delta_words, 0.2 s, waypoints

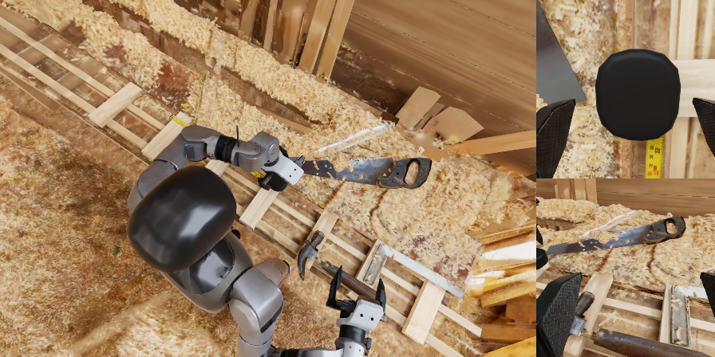R 193 743 -1, 29 29 91, 95 4 -31, 82. L 22 892 269, 18 97 -14, -58 -1 -81, 82. Camera 952, 0 96 28, 100 0 0

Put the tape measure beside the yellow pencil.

R right 0 tipaway 0 L left 1 down 7 away 1 tipaway 0 open 1
